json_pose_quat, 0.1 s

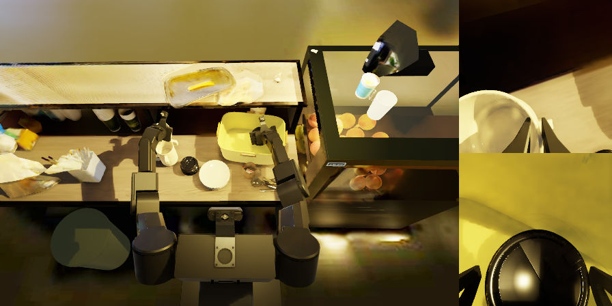R 697 -162 62, 65 23 -73, 33 -94 -1, 99. L 652 311 153, 64 -20 -74, -31 -95 -1, 10. Camera -122 -27 1280, 50 2 -87, 1 -100 -2
{"right": {"position": [0.697, -0.162, 0.062], "rotation": [0.065, -0.916, -0.154, -0.364], "gripper": 0.099}, "left": {"position": [0.652, 0.311, 0.153], "rotation": [0.050, 0.922, -0.150, 0.354], "gripper": 0.010}}

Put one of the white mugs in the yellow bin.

{"right": {"position": [0.693, -0.157, 0.056], "rotation": [0.065, -0.916, -0.159, -0.363], "gripper": 0.100}, "left": {"position": [0.655, 0.297, 0.159], "rotation": [0.060, 0.917, -0.155, 0.363], "gripper": 0.000}}
